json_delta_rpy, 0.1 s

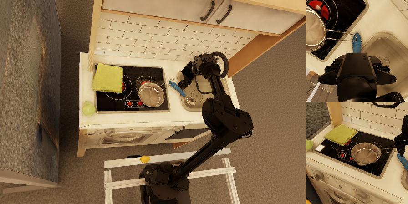R 327 -124 63, 1 -1 -100, 67 -74 2, 43. Camera -7 251 700, 35 -34 -87, -10 -94 32

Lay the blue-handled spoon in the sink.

{"arm": {"position": {"x": 0.1, "y": 0.2, "z": 0.5}, "grip": 0.75}}
